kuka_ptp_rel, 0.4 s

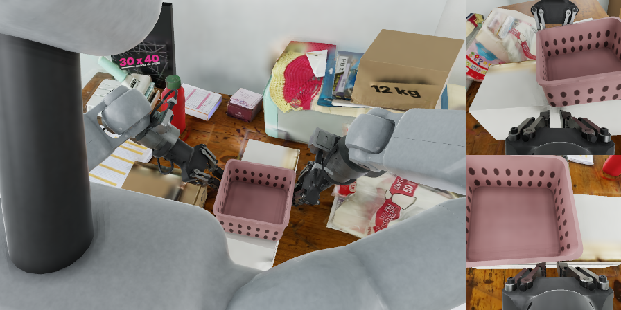R joints 59 36 -120 105 53 -10 -31, 459 -168 160, 15 43 -89, 99 0 17, 19. L joints 32 -62 5 -96 8 27 69, 457 -33 162, 10 -75 -65, -99 -1 -14, 18. Camera -185 -226 969, 66 19 -72, 28 -96 0

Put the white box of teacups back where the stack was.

R: PTP_REL {A1 -5.80, A2 12.82, A3 9.48, A4 -17.38, A5 3.52, A6 4.05, A7 -11.38}
R: GRIP(18.9)
L: PTP_REL {A1 -6.11, A2 1.17, A3 -3.82, A4 5.47, A5 -1.23, A6 1.77, A7 1.98}
L: GRIP(18.6)
